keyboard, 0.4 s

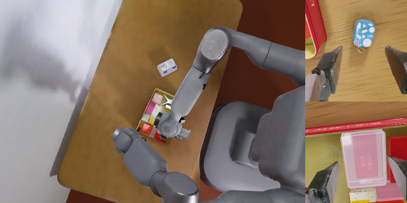R 69 1409 96, 0 100 0, -40 0 -92, 58. L -96 1366 31, -1 100 1, -54 0 -84, 49. Camera 1448, 0 99 17, 100 0 0

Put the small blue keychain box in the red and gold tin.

R> d1 r38 w66 q11 z23
